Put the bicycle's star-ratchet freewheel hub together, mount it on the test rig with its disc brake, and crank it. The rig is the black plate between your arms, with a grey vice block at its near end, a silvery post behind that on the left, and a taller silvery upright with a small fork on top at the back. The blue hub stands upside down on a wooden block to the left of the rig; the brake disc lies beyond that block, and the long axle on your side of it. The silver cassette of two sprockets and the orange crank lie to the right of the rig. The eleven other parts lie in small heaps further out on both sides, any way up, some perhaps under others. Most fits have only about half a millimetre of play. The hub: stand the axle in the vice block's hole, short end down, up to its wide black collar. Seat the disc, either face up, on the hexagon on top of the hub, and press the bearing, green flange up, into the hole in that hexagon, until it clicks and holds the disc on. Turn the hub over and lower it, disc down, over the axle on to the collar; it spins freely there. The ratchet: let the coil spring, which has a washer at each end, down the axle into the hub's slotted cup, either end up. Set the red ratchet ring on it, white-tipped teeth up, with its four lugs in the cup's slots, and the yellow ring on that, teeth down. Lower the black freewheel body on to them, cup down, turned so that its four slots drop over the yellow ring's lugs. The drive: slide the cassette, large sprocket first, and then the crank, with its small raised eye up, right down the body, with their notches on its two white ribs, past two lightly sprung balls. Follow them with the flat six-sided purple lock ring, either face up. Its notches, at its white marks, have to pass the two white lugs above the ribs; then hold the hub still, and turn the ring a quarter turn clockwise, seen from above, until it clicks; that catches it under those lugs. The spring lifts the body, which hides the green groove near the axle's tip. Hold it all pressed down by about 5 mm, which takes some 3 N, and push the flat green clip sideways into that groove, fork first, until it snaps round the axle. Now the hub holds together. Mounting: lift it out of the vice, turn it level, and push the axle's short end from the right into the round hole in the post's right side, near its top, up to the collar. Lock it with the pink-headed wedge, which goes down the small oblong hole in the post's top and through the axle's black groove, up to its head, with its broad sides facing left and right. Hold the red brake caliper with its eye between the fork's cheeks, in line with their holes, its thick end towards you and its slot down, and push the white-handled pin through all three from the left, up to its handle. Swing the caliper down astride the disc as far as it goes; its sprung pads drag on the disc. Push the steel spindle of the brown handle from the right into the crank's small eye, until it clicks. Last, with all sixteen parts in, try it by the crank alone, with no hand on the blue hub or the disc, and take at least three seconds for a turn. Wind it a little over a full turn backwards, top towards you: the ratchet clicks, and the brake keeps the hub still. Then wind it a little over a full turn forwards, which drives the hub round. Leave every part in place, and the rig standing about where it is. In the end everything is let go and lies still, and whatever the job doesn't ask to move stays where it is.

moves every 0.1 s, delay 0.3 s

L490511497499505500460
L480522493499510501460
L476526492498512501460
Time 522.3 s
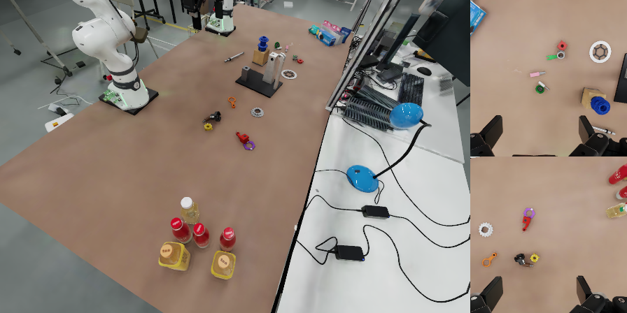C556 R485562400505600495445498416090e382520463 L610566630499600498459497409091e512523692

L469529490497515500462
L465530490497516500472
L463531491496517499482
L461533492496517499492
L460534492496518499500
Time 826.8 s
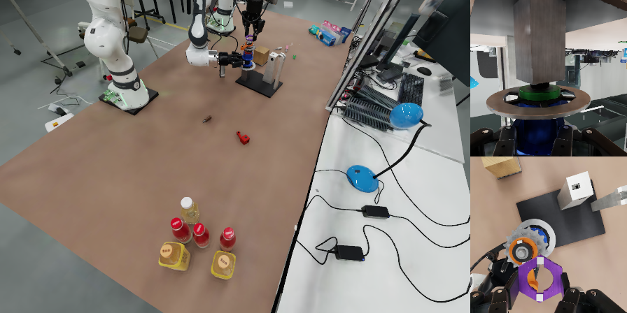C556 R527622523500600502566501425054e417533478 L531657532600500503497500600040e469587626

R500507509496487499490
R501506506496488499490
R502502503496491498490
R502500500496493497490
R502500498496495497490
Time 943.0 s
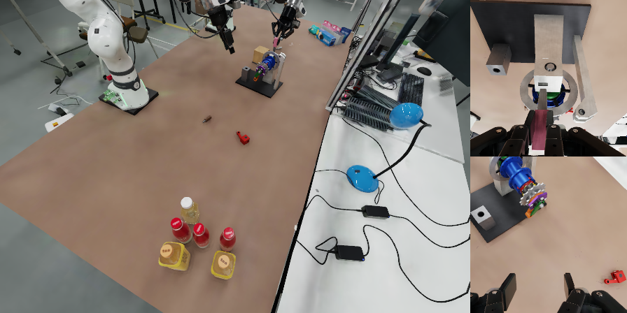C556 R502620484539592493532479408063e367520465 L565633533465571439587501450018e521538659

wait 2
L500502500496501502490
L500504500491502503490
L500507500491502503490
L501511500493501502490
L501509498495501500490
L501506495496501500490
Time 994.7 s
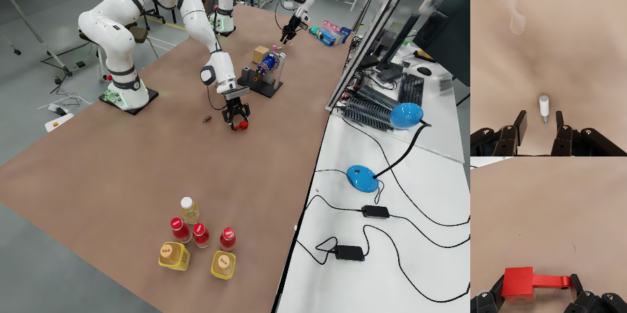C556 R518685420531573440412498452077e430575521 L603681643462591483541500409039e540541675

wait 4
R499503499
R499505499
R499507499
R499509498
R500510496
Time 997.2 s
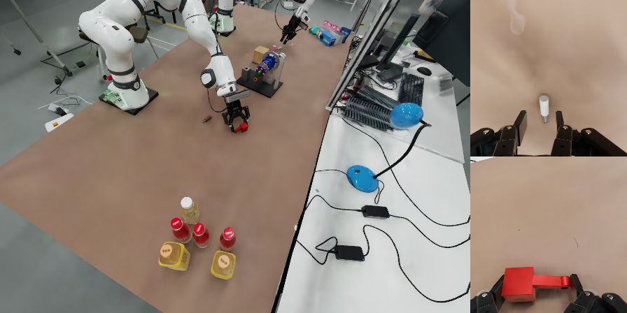C556 R518689420532573439413497451077e432577519 L603681643462591483541500409039e540541675

R499500501500500500513
R499500501500500500513
R499500501500500500506
hold
hold
hold
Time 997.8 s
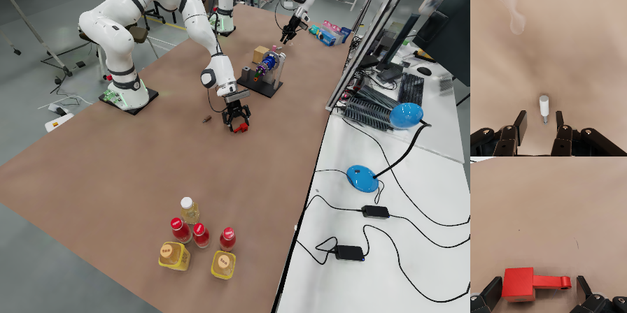C556 R518689420532573440413498451090e432577520 L603681643462591483541500409039e540541675

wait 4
R494488509
R490477518
R489474520499496507500
R487478519500493515500
R489484514500490521500
R491487507500489524500
R493489502500487526500
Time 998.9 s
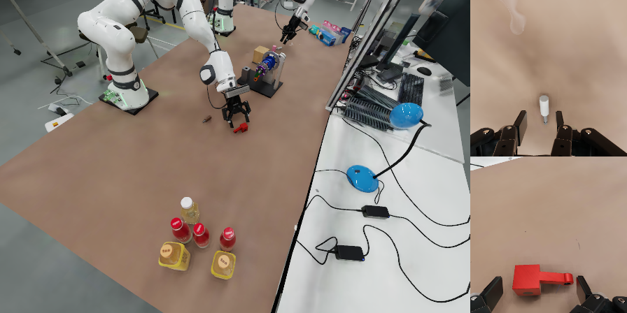C556 R518684424532572439414496449090e428576523 L603681643462591483541500409039e540541675

R496490502501486527500
R501490504503485527465
R504490506504484527465
R507490505505483527469
R508490503506483526480
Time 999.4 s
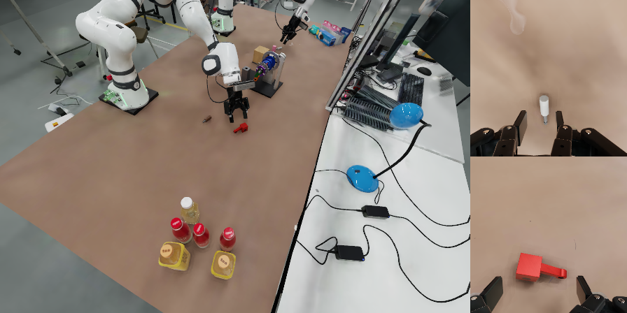C556 R516680427520578441426472439088e424573526 L603681643462591483541500409039e540541675

R509491502506484525490
R509490501507484525500
R509491501507484524500
R509491501508485523500
R509493502508485522500
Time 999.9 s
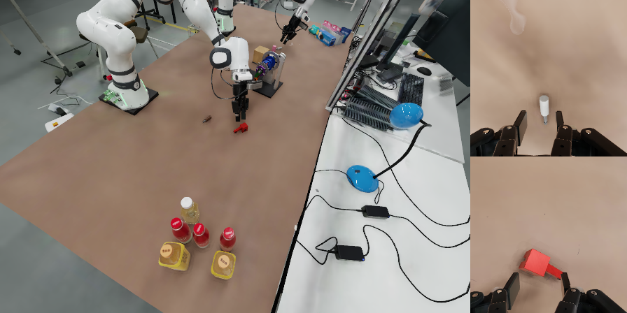C556 R518678428507583445451455426055e426568521 L603681643462591483541500409039e540541675

R508493503509485522500
R508494503509484522500
R508493503510484522500
R509493502510484521500
R509492501511484521500
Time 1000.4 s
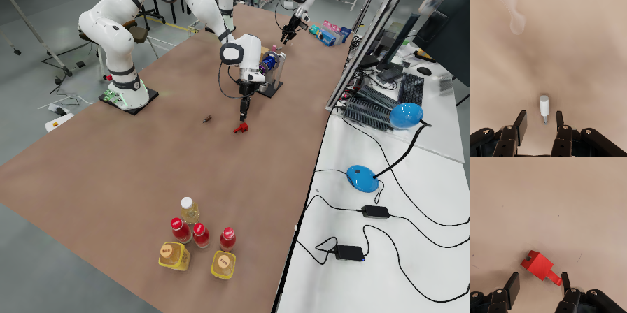C556 R521677428494587450477451416055e432565513 L603681643462591483541500409039e540541675

R509491501511484521500
R508491500511484522500
R508491500512483521500
R508491500512483521500
R508492499513483521500
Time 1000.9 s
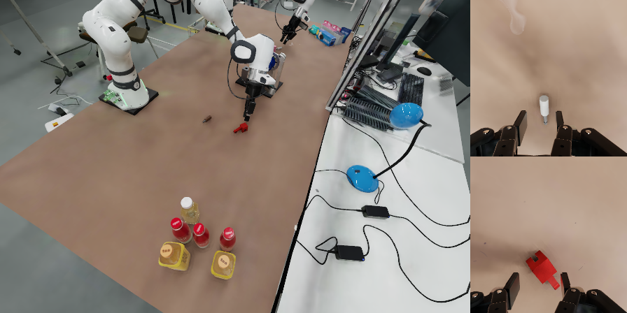C556 R524676429483589458506458409055e437564503 L603681643462591483541500409039e540541675

R509492498513483521500
R509493497513482521500
R510495495513482521500
R506501493510485518500
R503507491508488515500
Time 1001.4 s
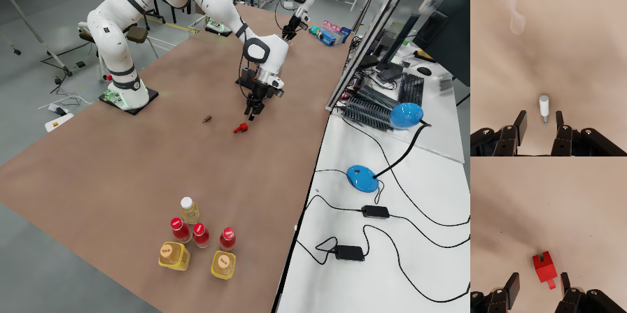C556 R527674430470590468532477408055e444566492 L603681643462591483541500409039e540541675

R499511491505490513500
R497512492504491512500
R497509493503493509500
R497506494501495507500
R497502495500497506500
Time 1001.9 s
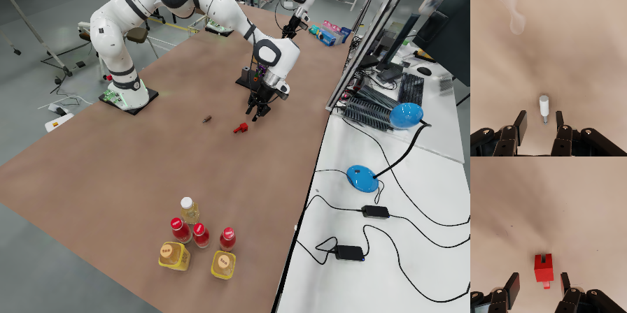C556 R529674429461589475548496413055e449572482 L603681643462591483541500409039e540541675

R496500496499498505500
R495499496499498505500
R495500496499499505500
R496501496499499504500
R498502497
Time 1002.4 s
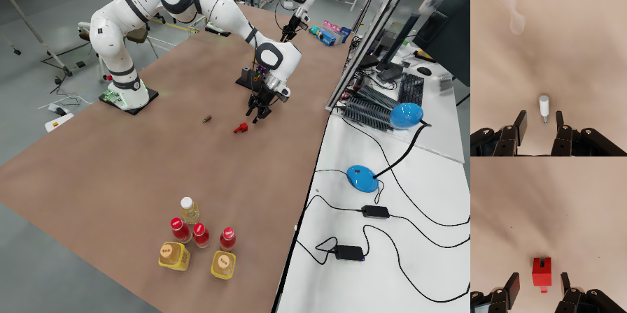C556 R530676429459588475552500415055e450575480 L603681643462591483541500409039e540541675

R499501498
hold
hold
hold
hold
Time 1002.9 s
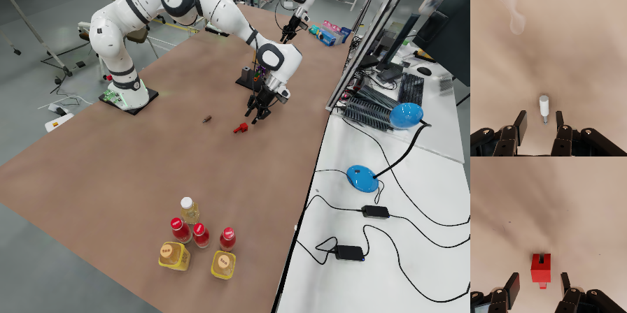C556 R529676428456586474553501415055e451577479 L603681643462591483541500409039e540541675

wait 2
R495507498
R491514497
R490516496
R490519495500501498500
R492519495
R493517496
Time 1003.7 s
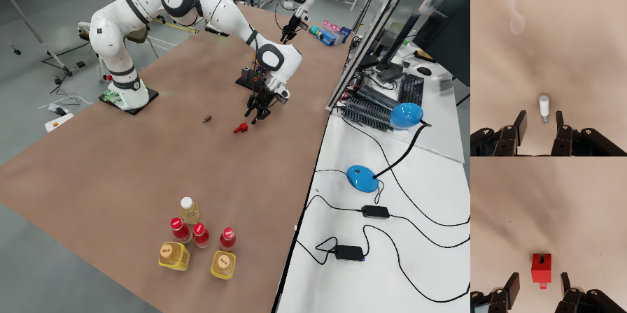C556 R528677428455586474553502415055e451577479 L603681643462591483541500409039e540541675

R493515497
R494513498
R496510499
R496510500
R496510499
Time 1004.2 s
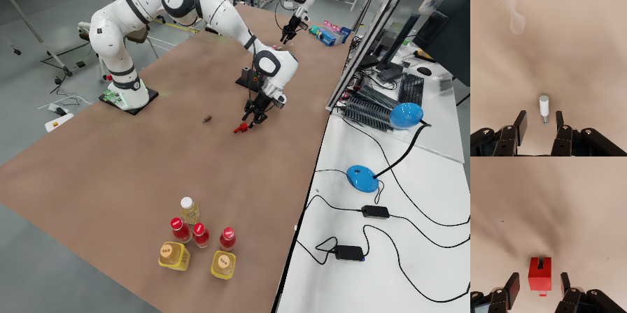C556 R525682426455586474552502415055e451577480 L603681643462591483541500409039e540541675

R496509499
R496508500
R498506500
R498504501
R499503501
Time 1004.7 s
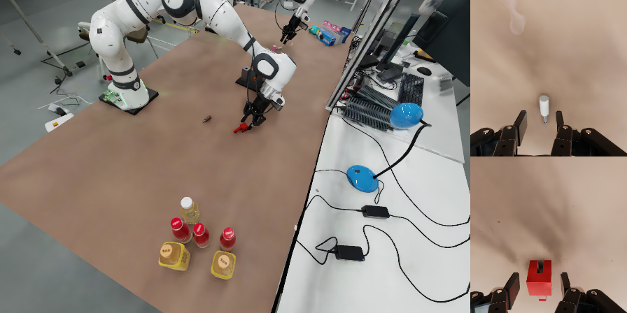C556 R524685425455586475552502415055e451578480 L603681643462591483541500409039e540541675

R499503501499500498460
R498502501500500498460
R498500501500501498460
R498498501500501499460
R498496501500501499469
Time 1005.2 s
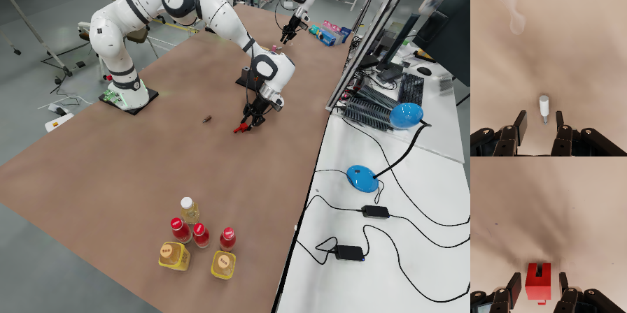C556 R524686425456586474552501415046e451577480 L603681643462591483541500409039e540541675

R499497501500501500469
R500497500500501500469
hold
hold
hold
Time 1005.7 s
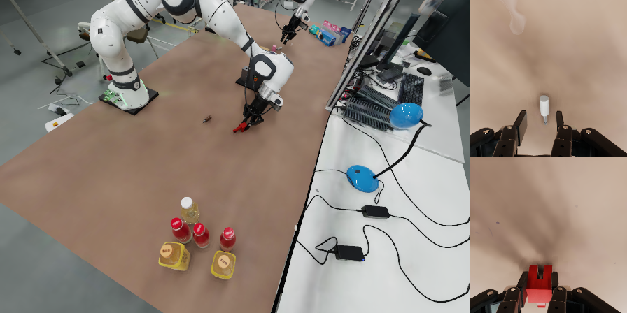C556 R523686425457586474553500415031e451576481 L603681643462591483541500409039e540541675

hold
hold
hold
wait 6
R502501500
R502501500
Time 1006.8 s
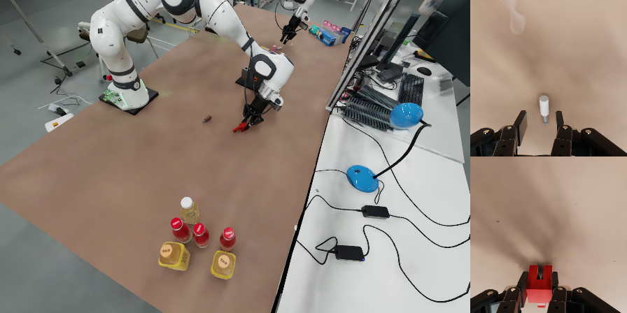C556 R523686425457586474552500415031e451576481 L603681643462591483541500409039e540541675

R502501500
R502501500
R502501499
R501502499
R501502499
R500502499
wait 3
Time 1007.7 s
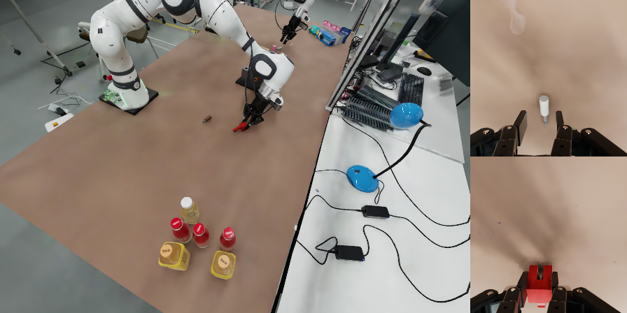C556 R523686425456586474552500415031e451576481 L603681643462591483541500409039e540541675

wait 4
R501483502502498500490
R502465505503495500490
R504454516507488500490
R506446526511482500490
R506446536512477500490
R504451543513474501490
R501458547513472501490
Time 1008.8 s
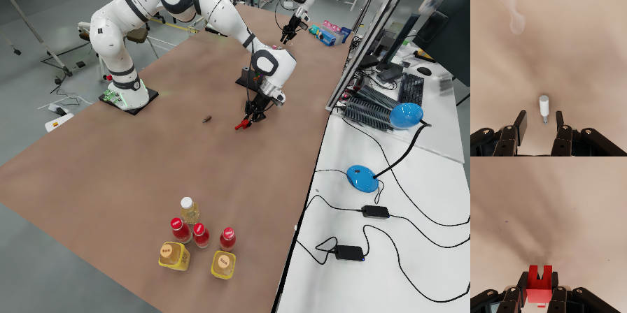C556 R526680427459588475556503417031e450573481 L603681643462591483541500409039e540541675

R499462547512472501490
R499464546512471501490
R499464544511471501490
R499463544511471501490
R499463543510471500490
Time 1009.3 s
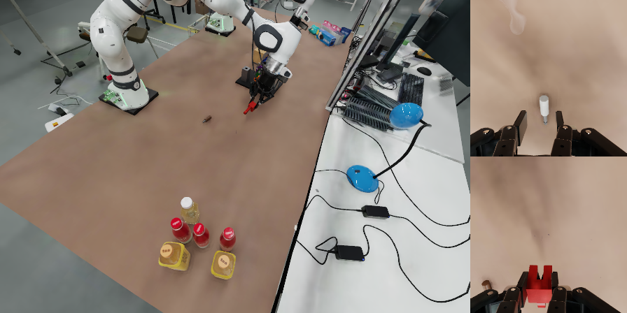C556 R533664443467592479577513437031e444562483 L603681643462591483541500409039e540541675

R500463543510470500490
R501464543509470500490
R501464543508470500490
R503464543507470499490
R505465541506470498490
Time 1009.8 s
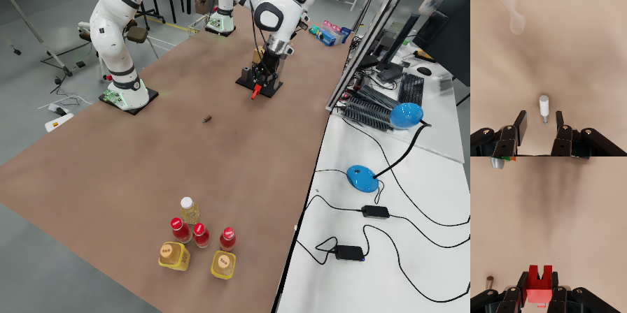C556 R538651461476596483593518468031e439555484 L603681643462591483541500409039e540541675

R506466540506470498490
R506468536504472498490
R505470533503474498490
R505472531503475498490
R505473531502475498490
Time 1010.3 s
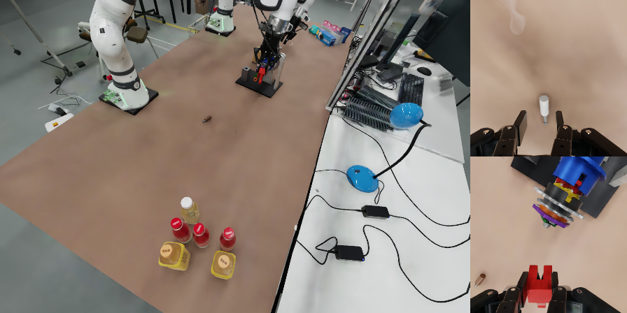C556 R542639478484598488599516501031e435550485 L603681643462591483541500409039e540541675

R506473531502475498490
R507473531501475498490
R508473533501474497490
R509472534501474497490
R510472538501472496490
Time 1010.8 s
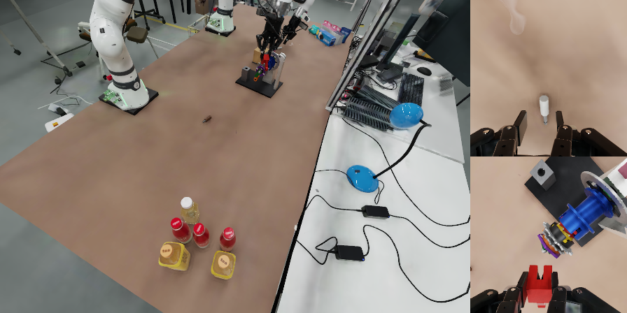C556 R545628492491599491595512528031e433548486 L603681643462591483541500409039e540541675

R511471541501471496490
R513475543500471496490
R514481543500471496490
R514489533498477496490
R515504530498478496490
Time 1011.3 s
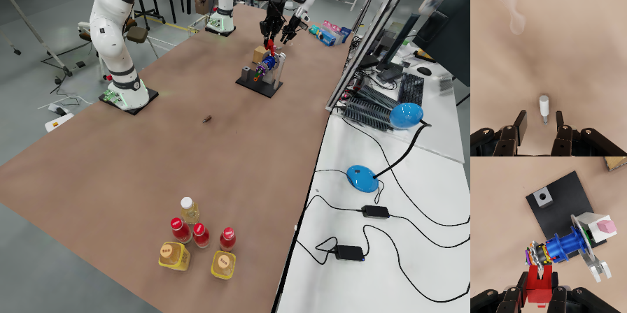C556 R549617507498600495583505556031e433549488 L603681643462591483541500409039e540541675

R515514527497479496490
R514517524497481496490
R516520518497483495490
R516520513498485495490
R515519509498486495490
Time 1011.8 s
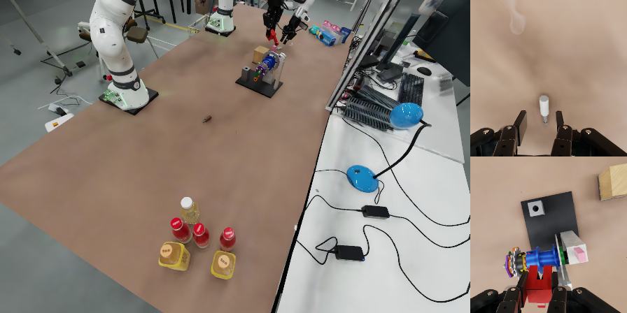C556 R552614520502600497567500574031e435552490 L603681643462591483541500409039e540541675

R512518506498487496490
R509513504498490496490
R507512502498493497490
R506512500498494497490
R506513499498495498490
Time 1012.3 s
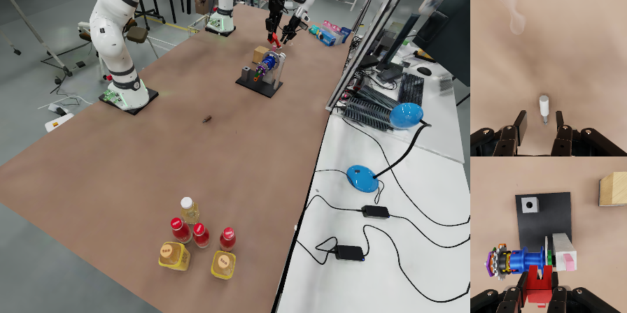C556 R556619524506600498557498582031e437554491 L603681643462591483541500409039e540541675

R506514499498495498490
R506515499498495498490
R506512500498495497490
R505509501498495497490
R503507501498495498490
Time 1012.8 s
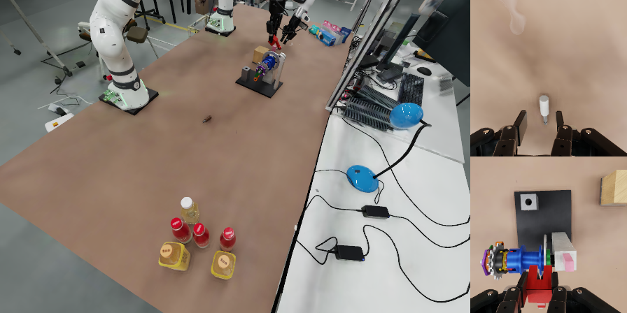C556 R557622523506600498555498583031e437555491 L603681643462591483541500409039e540541675

R502506501498495498490
R502505501498495498490
R502505501498495498490
R501505501498496498490
R500504501
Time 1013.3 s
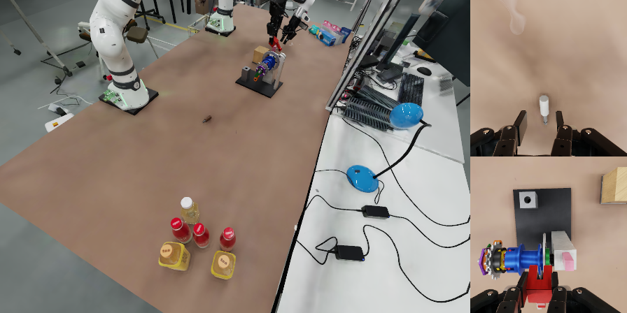C556 R558623523507600498555498584031e438556491 L603681643462591483541500409039e540541675

R498502500
R497499500
R497497500
R497496500
R497496500
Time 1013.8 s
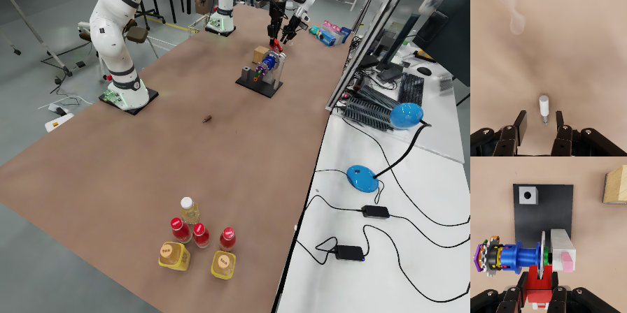C556 R559626523509600496551499586031e438556492 L603681643462591482541500409039e540541675

R498498500
hold
hold
hold
hold
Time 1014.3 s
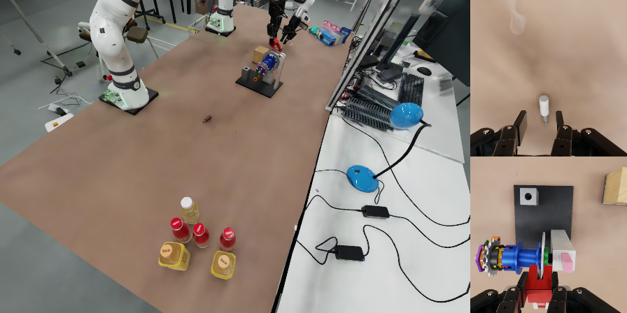C556 R558624524509600496551498586031e437555492 L603681643462591483541500409039e540541675

hold
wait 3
R502503500
R502505499500501500490
R502505499
R502505500
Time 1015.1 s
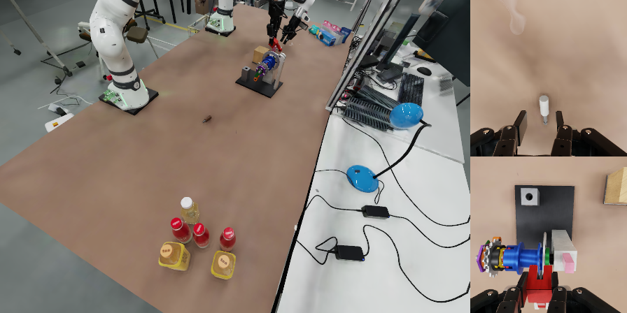C556 R558625523509600496551499586031e437555492 L603681643462591483541500409039e540541675

R502504501
R502503501
R503504501
R503505500
R504506500
R504507499
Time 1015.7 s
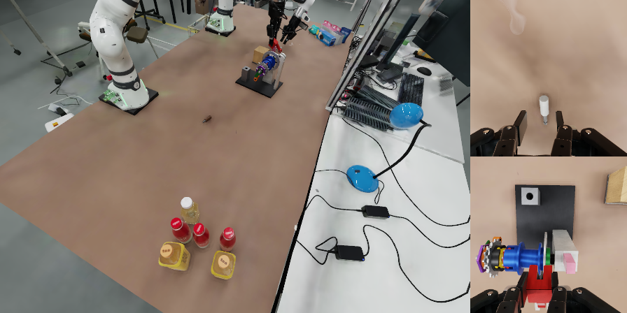C556 R558626523508600496551499586031e437555492 L603681643462591483541500409039e540541675

R504505499
R503503499
R502501499
R502500499
R502500500
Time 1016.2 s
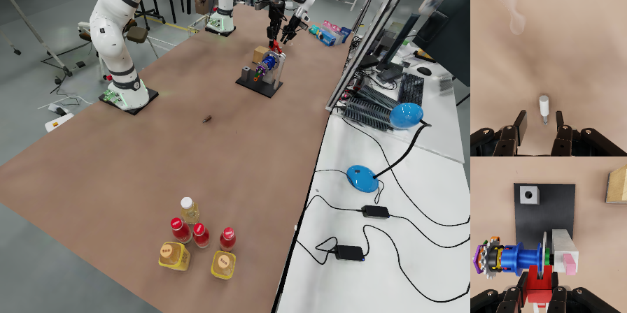C556 R558628523509600496551499586031e437556492 L603681643462591482541500409039e540541675

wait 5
R502501499
R502502499
R502503499
R502503499
R502504499
R502505499
R502506499
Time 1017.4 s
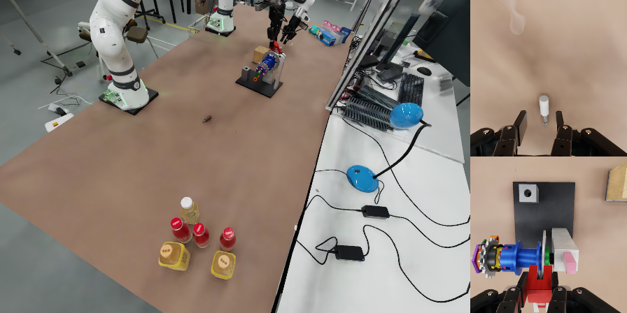C556 R559628522509599496552499585031e438556492 L603681643462591482541500409039e540541675

R502507499
R502505499
R501503499
hold
hold
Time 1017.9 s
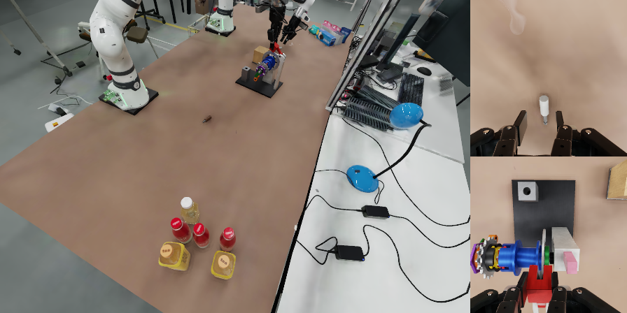C556 R560630522509599496552499585031e438557492 L603681643462591482541500409039e540541675

hold
L497508499
L494514497
L493516497
L494518496
L494516497
